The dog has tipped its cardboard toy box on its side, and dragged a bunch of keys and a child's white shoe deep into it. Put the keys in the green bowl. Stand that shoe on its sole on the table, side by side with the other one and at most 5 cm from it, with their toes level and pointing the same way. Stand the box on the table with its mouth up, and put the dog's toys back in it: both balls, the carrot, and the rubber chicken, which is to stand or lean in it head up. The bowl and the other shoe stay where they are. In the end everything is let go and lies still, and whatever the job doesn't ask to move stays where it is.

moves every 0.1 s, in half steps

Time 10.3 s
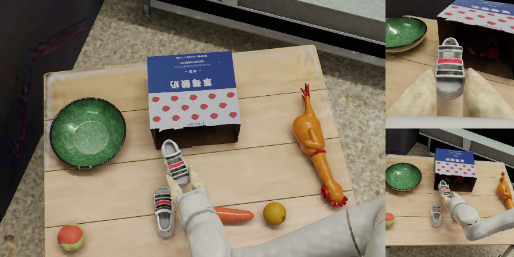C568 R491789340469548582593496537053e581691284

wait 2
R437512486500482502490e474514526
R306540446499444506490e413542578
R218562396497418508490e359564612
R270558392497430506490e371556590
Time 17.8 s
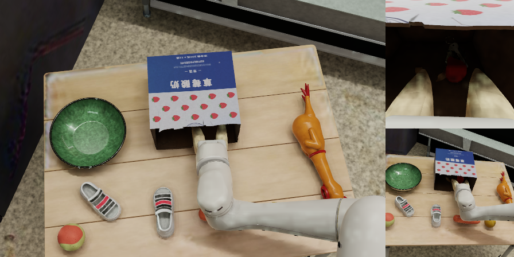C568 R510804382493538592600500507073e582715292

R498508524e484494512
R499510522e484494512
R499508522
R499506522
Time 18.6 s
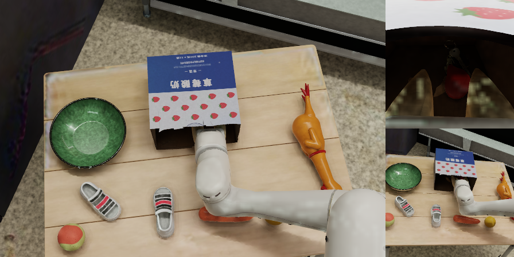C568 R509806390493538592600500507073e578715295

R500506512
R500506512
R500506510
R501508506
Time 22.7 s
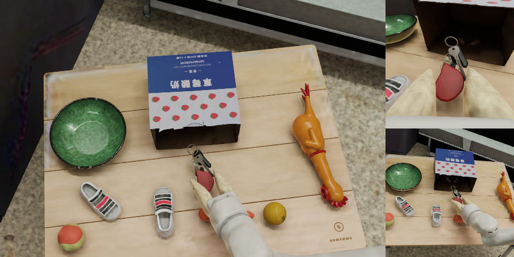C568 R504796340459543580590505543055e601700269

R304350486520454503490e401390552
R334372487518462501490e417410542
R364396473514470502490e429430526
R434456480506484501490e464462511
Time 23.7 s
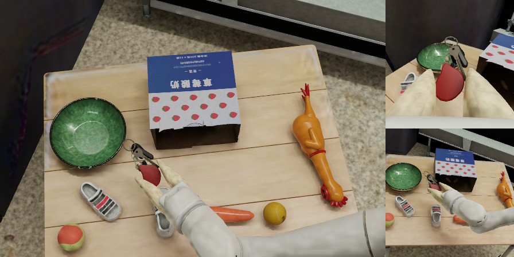C568 R473772337439533572576500565055e584685278

R456510550498508502490e462528549
R414526588497514504490e424560589
R381554603491518503490e387586614
R361584600486522498490e357602618
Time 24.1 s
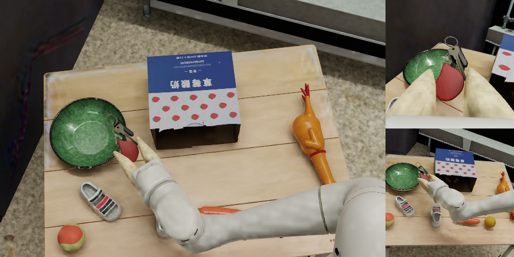C568 R456779356448535578584503555055e569696293

R360606580483520491490e342606605
R371618553484516487490e344598581
R398608529486514488490e368580555
R436574508491508491490e413552529
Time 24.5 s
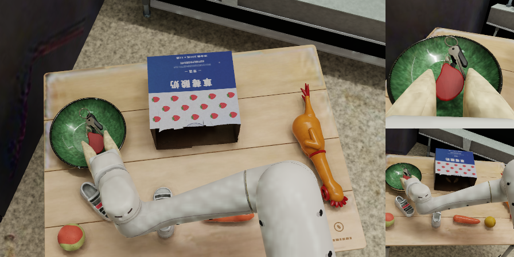C568 R434799366460547579590501544055e543713308

R472532500497502495490e464522511
R496508501
hold
hold
hold
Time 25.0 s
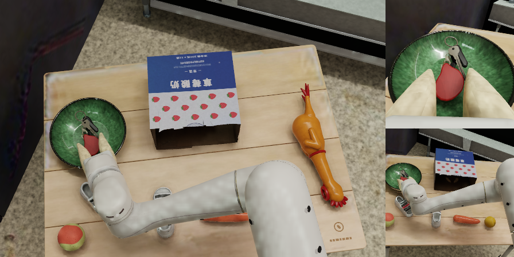C568 R432802366461548579590500544055e539716310

R500502500500500500516
R500502500500500500516
R500502500500500500514
hold
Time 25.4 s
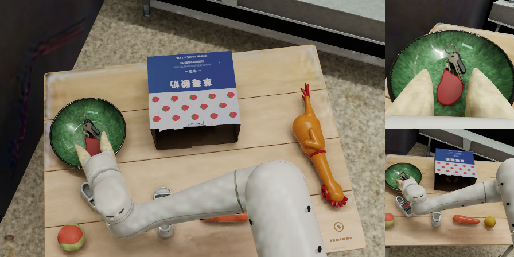C568 R432802367461548579590500544069e539716310

hold
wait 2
R500488500
R500476500
R500478500
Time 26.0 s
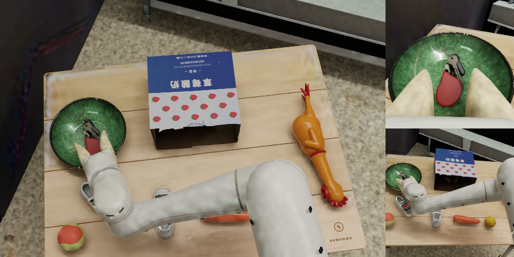C568 R432800367462548579590500544069e539714309

R498488498
R498496498
R498496498
R498496498
R498496498
hold
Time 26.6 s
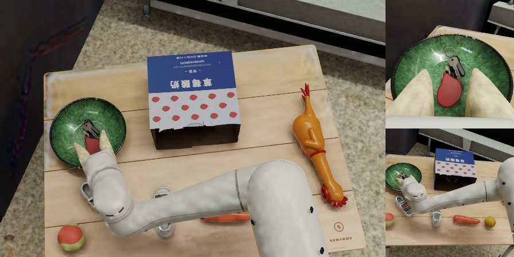C568 R432799367461548579590500544069e539714309

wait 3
R502498500500502502500e502496498
R510490498497506506500e509492497
R523478495496510514500e519484493
R533466495497514522500e530474488
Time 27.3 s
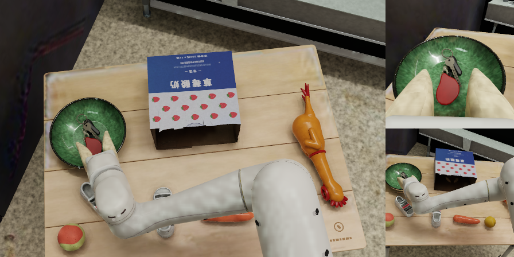C568 R435796366462547580592508539069e542711308

R542458492498516526500e535470485
R548454489497516530500e541466482
R554450488497518532500e544462478
R559448487497520534500e544460476
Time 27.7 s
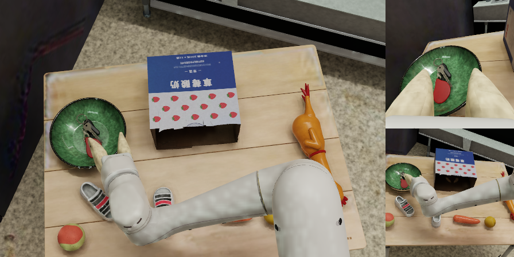C568 R445787363463541584592530526069e550704305

R557450482497518534500e544460474
R559454483497518532500e545462472
R555456482497516532500e540464474
R547460483498512528500e536468475
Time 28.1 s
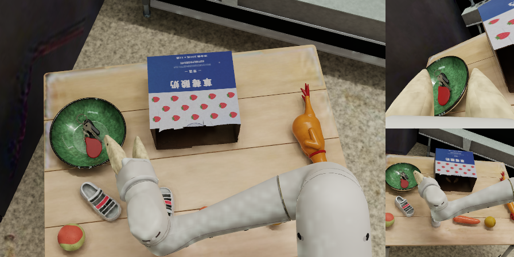C568 R456778359465535587584552513069e558697300

R543468486499510522500e530472478
R532476489499508518500e521480483
R517486493500504510500e512488490
R506494499e505496497
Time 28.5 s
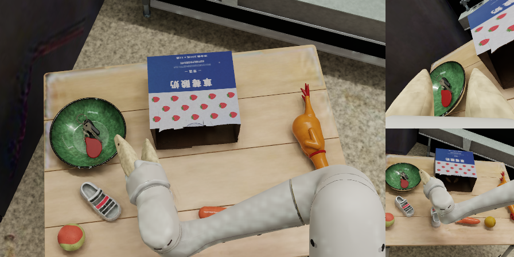C568 R462774357465532588579561509069e562694297

hold
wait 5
R504500501497502504500e502500498
R516500502497508510500e509502497
R531502507495514517500e517506495
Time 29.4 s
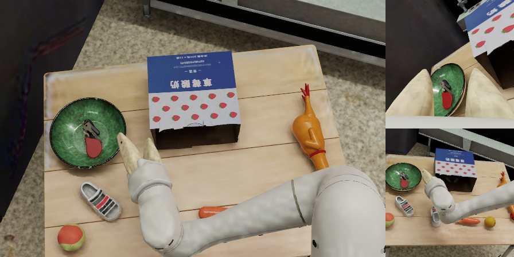C568 R464774358467531589576565505069e563694296

R545504507494518525500e526512492
R557508509491522531500e534514487
R568508508490526537500e539516486
R574506507492528541500e541518484
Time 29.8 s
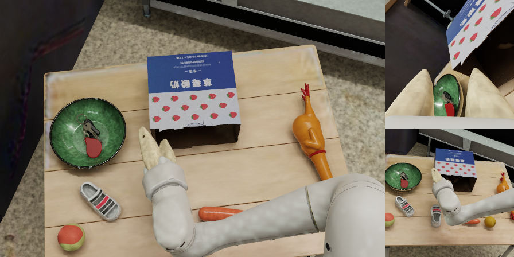C568 R476775360475529592556582489069e570696293

R576508506493528543500e541518482
R576508506493528543500e541518482
R574508503493528543500e541518480
R571506501496526542500e538518479
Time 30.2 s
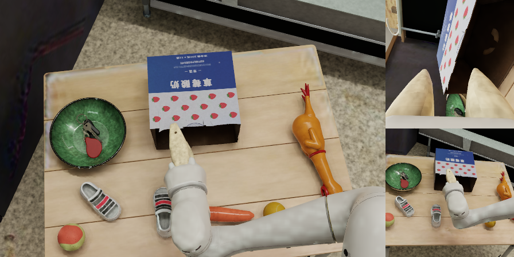C568 R492776361485526595522595477069e578699290

R563506497499522536500e533516483
R551506496500518528500e526514486
R537506496499514522500e520512489
R521504497498508514500e513508492
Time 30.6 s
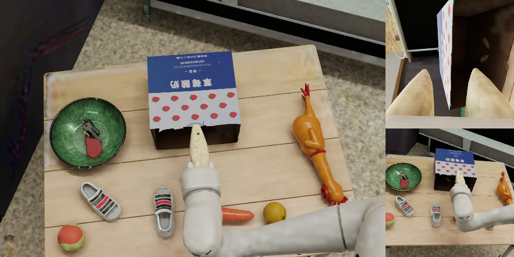C568 R501776360492525597500597475069e583702287

R508502499e507504497
hold
hold
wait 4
R498502512502500500500
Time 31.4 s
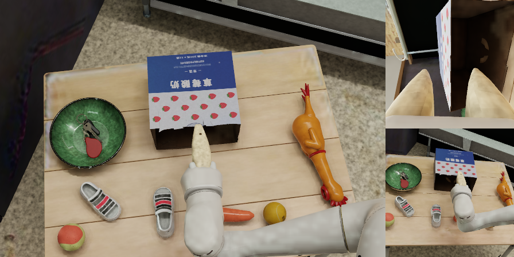C568 R502776361492525597499597475069e584702287

R498504524506500501500
R500508528
R498510528504500499500
R497506530506500499500e475496520
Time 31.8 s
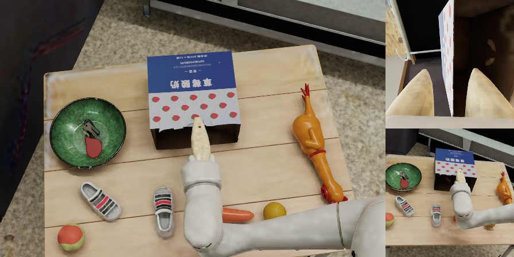C568 R502777366492521597498598479069e582704289

R499506518e475488516
R497500518504500499500
R499502522
R498506524504500499500
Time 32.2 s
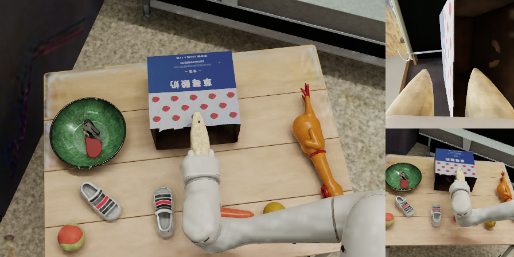C568 R501778370492518598498598482069e579703291

R499506520e473490516
R497506518504500499500e469484518
R495500517
R500500516
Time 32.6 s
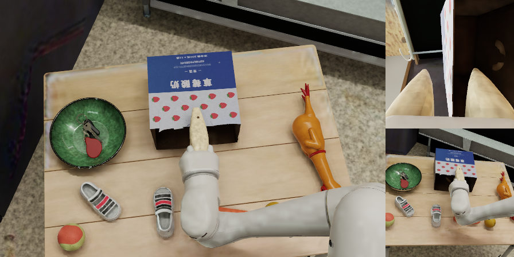C568 R501779374492516598498599484069e575702294

R500502514504500501500
R500502512e474486512
R500504510e470478514
R497496510
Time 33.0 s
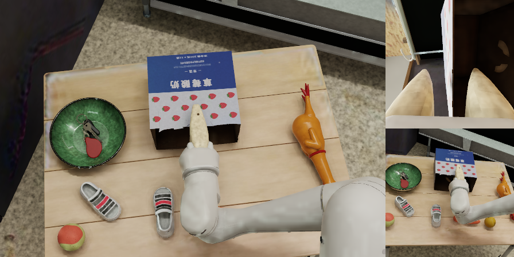C568 R501779376492514599497599485069e571700295

R498500510
R500500512
R500500512e476480509
R501502508e472476510
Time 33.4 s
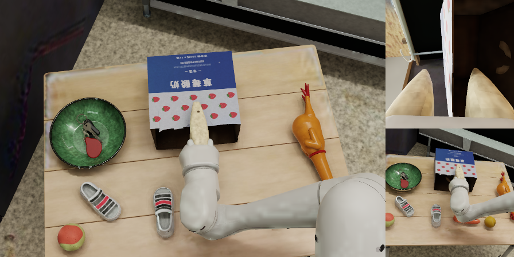C568 R501779378492514599497599485069e569699296

R497498504500500498460
R502500502500500498460
R502498500500500498460
R502498500500500498464
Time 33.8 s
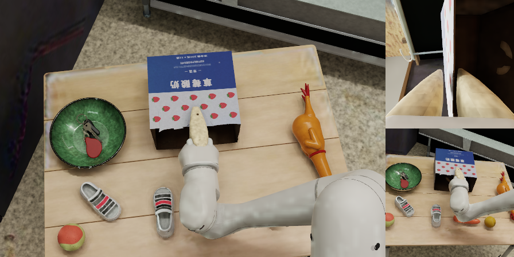C568 R501779378492515599498599485015e568697297

R500498500500500500477
R500500500500500500495
R500508498
R500506498
R500506498
R500496498
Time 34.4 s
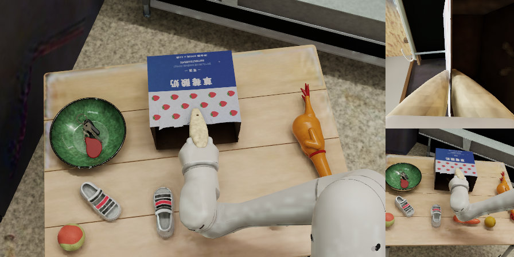C568 R501778379492514599498599486003e568696297

R500486498
R500486498
R500490500
R500492502
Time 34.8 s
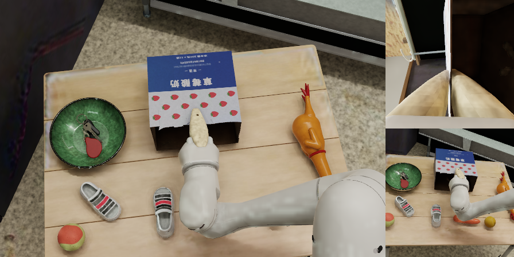C568 R501777378492515599498599485003e568695296

R500494502
R500494502
R500494502
R500494502
R500496500
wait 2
R500486500
R500474500
R500468500
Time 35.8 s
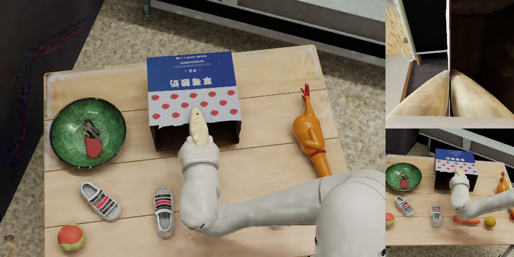C568 R501774378492515599498599485002e568693295

R500464502
R500466502e491466491
R500466502494500499499e493452483
R498466502488498496499
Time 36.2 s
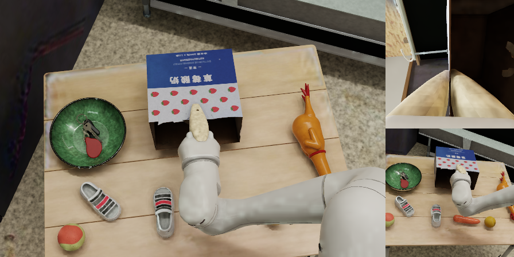C568 R500769378492519598499598481002e568685291

R500460502488498496499
R502462502488500498499
R502470502492500499499
R499470504488500498499
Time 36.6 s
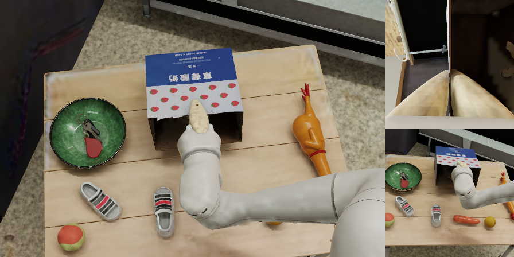C568 R500764378492529595501596471002e569676286

R501468504480500497499
R501456506480500499499
R501468506492500501499
R501470506488500498499
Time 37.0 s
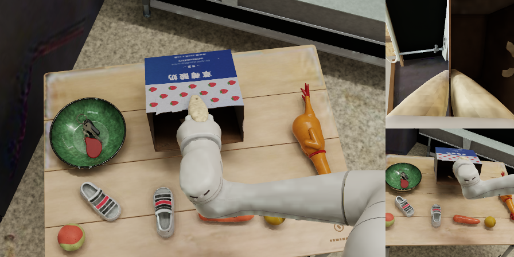C568 R500759378491539592502592461002e570668280

R501474504476498496499
R501462508484500498499
R501466508480500497499
R499472506470498495499
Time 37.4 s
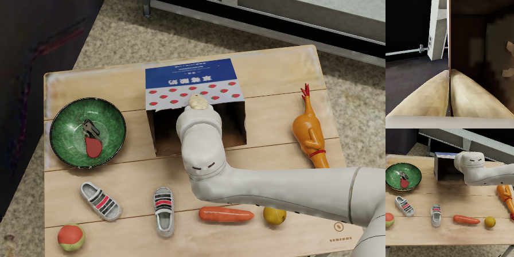C568 R500756377492558581506581442002e568659274

R500462510470500495499
R497470508470500497499
R495478509470498497499
R497482510468498495499
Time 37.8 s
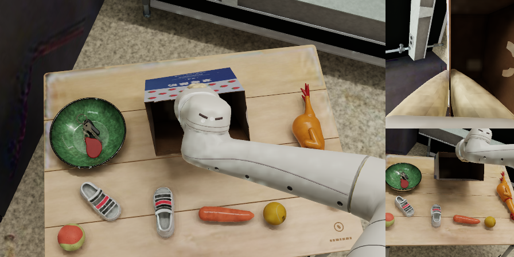C568 R500752378493576564510564424002e564654272

R499488508468500495499
R497494508468500497499
R499504506466500497499
R497508508466498495499
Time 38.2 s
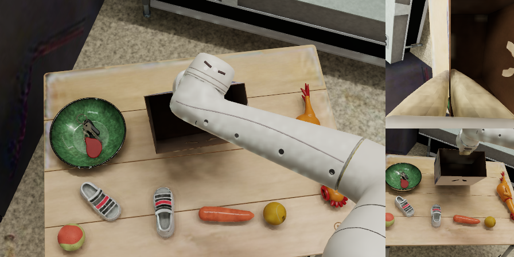C568 R500751378495590543513543411002e560657278

R497516506468498495499
R495522505468500497499
R497526504470500495499
R497530506474498496499
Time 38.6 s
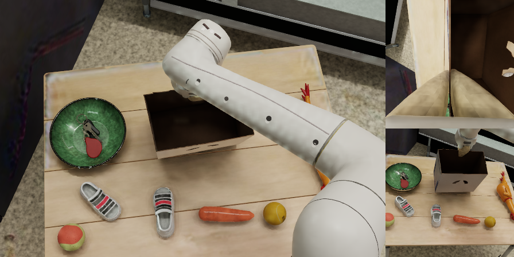C568 R499755379497597524515524404002e554663286

R497528504478498497499
R500528502480500497499
R500524502482500497499
R500524502486500498499
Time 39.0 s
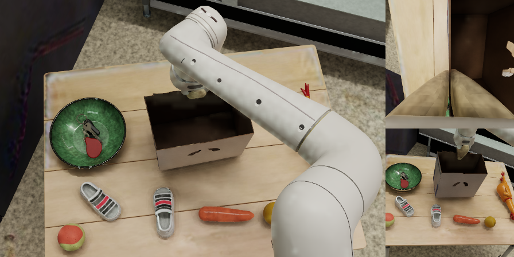C568 R499760379499600509516509402002e549671294

R500522502488500498499
R500516502488500498499
R500514502494500499499
R500514502
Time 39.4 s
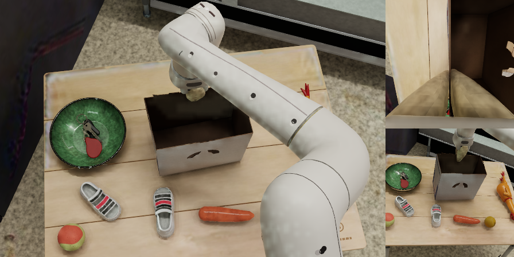C568 R499764379500600501516501401002e546675297

R502512500e490494500
R502512500e488492500
R502508502
R500508502
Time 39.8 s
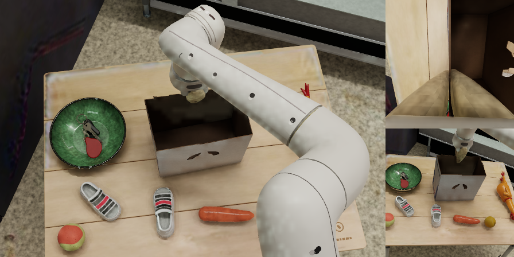C568 R499766379499600501516501401002e545674297

R502510502
R502512500
R502512500
R502512498498500498533
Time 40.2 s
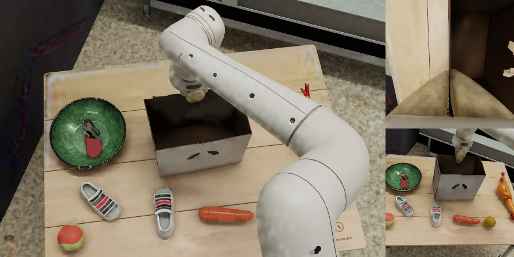C568 R499767379499600502516502401007e545675297

R502512498498500498533
R504506499500500498523
hold
hold
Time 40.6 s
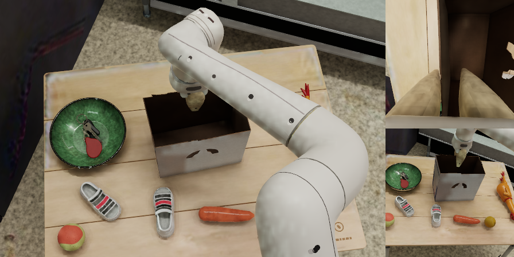C568 R499768379500600501517501401034e545675298

hold
hold
R502488500
R500476500
R500480502
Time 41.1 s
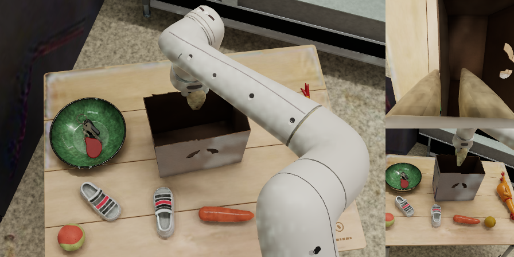C568 R499766379500600502516501401034e545674297

R498492502
Re490492498
Re490492498
hold
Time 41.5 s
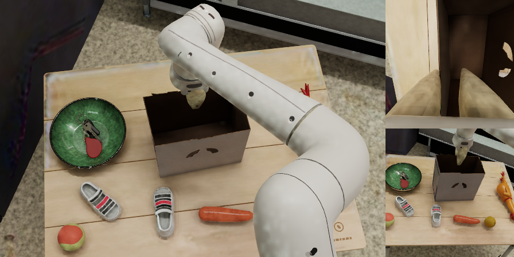C568 R499765379500600502516502401034e544673297

hold
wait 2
R498472502e500498498
R498420500e509496493
R498404502e511496492
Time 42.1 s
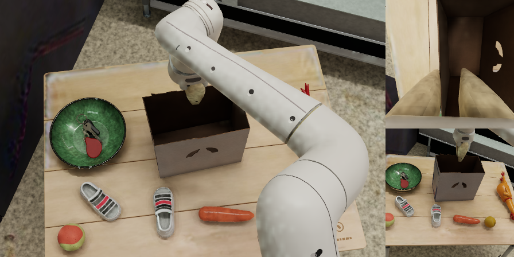C568 R499756379501600501517501401034e544673296

R500446502e507498495
R500488502
hold
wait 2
R503500492e507496497
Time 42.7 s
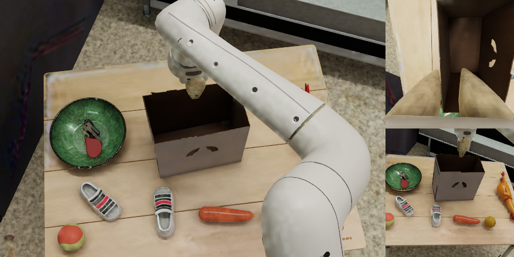C568 R499752379500600502517501401034e546672295

R511500467498504500500e523482479
R520496434498508498500e547462459
R530490408500510498500e564448437
R535490390503508496500e571440422
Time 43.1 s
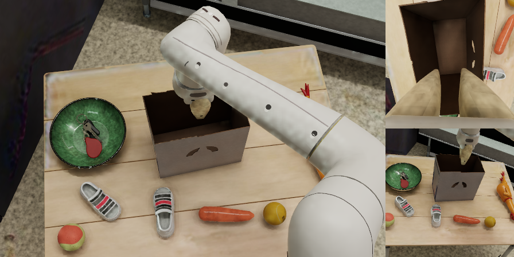C568 R503752364502600501511500401034e555665287

R540490385505508495500e568440415
R535492390507508495500e557446418
R532494410505506495500e543456430
R523496443503502494500e523474455
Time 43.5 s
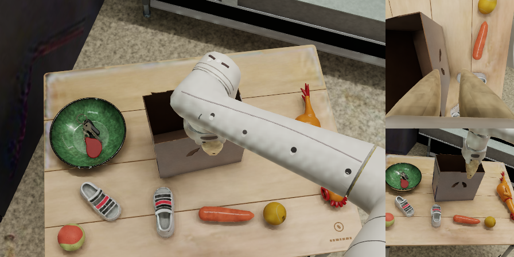C568 R510751343506600503507503400034e565655272

R510498477e509490481
R501500494
hold
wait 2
R509532491500504500500e512510502
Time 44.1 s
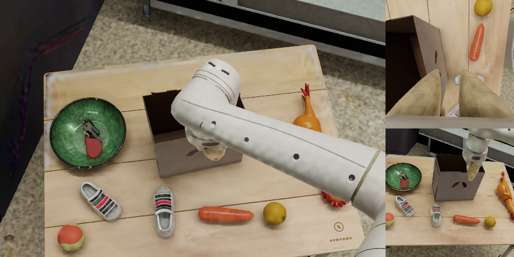C568 R510752341507600504506504400034e567656271

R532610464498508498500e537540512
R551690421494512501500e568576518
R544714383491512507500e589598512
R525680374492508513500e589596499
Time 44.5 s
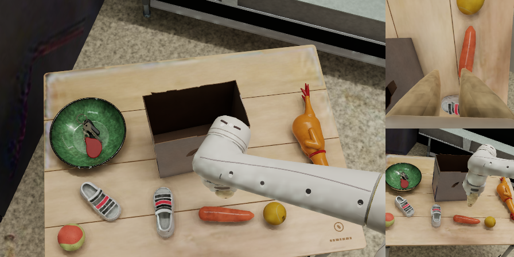C568 R518787325505600502498502400034e578668273

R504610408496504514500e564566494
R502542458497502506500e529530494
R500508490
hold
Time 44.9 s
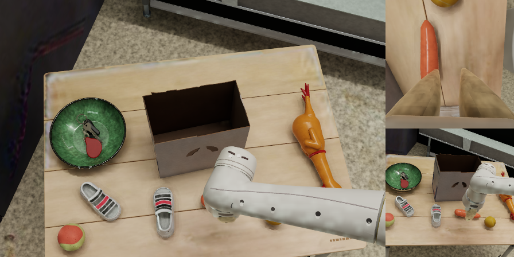C568 R518797317501600500497500400034e585676272

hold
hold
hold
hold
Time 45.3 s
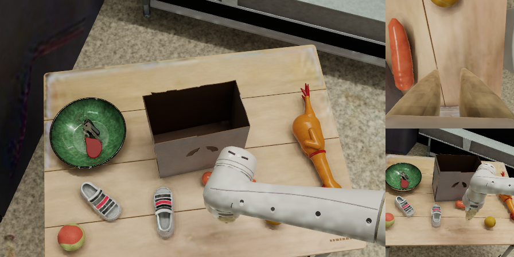C568 R518797317501600500497500400034e585676272

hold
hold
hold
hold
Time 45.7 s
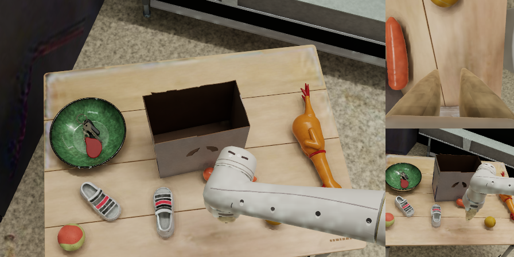C568 R518797317501600500497500400034e585676272

hold
hold
R500498528504500501500e503510505
R505494588510500502500e505532519
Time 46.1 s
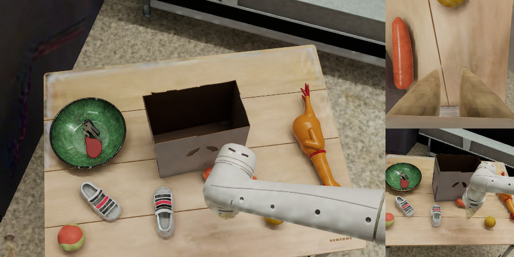C568 R518796322501600503498503400034e585677273

R515494628514500502500e506548527
R519498604512502500500e505542523
R509502544e500520512
R499502508
